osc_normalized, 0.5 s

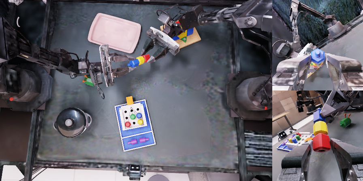R 123 -26 96, -71 70 6, 66 69 -32, 31. L 88 25 128, 10 -99 6, -80 -11 -59, 25. Camera -104 4 708, 15 1 -99, 4 -100 0

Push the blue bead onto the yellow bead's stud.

[0.002, -0.003, -0.004, 0.000, 0.000, 0.000, 0.39, 0.003, -0.001, 0.004, 0.000, 0.000, 0.000, 0.57]
